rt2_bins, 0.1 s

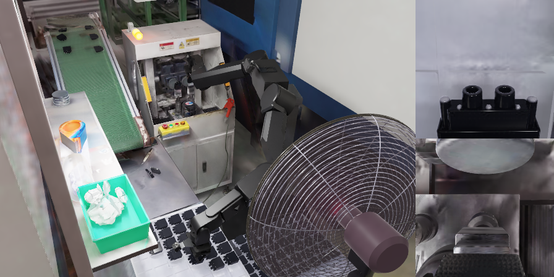R 322 -755 162, 13 -40 -91, -95 -31 0, 47. L 406 632 32, 10 2 -100, 32 -95 1, 47. Camera 468 1565 1235, -9 -82 -56, -99 11 0

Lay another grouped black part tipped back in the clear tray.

0 128 128 127 128 128 128 161 128 128 128 128 128 128 161
